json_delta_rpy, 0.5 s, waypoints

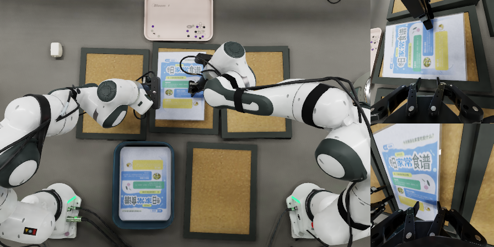R 441 -63 55, -23 27 -93, -5 -96 -27, 56. L 450 125 32, 16 -35 -92, -99 0 -17, 50. Camera 209 -1 1267, 9 0 -100, 0 -100 0

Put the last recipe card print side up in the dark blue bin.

{"right": {"position": {"x": -5.5, "y": 19.1, "z": 38.3}, "rotation": {"roll": 11.5, "pitch": 0.0, "yaw": 9.4}, "grip": 0.62}, "left": {"position": {"x": -3.0, "y": 1.9, "z": -10.8}, "rotation": {"roll": 0.3, "pitch": 0.8, "yaw": -0.2}, "grip": 0.56}}
